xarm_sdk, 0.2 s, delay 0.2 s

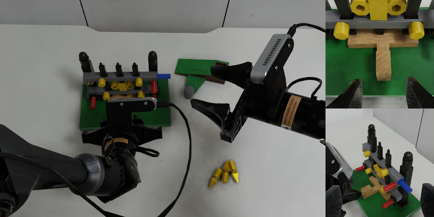R 298 -93 237, 47 83 -28, 87 -49 1, 69. L 313 75 69, 77 6 -64, 7 -100 0, 38. Camera 11 -14 700, 47 0 -89, 1 -100 0
right.set_servo_cartesian([297.7, -93.0, 236.5, 178.6, -73.4, 61.9])
right.set_gripper_position(591)
left.set_servo_cartesian([312.6, 75.0, 68.9, -179.7, -50.4, 3.7])
left.set_gripper_position(320)

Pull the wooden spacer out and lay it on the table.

right.set_servo_cartesian([297.3, -93.1, 235.9, 178.8, -73.4, 61.7])
right.set_gripper_position(599)
left.set_servo_cartesian([331.7, 76.7, 54.8, -179.8, -50.4, 3.8])
left.set_gripper_position(309)
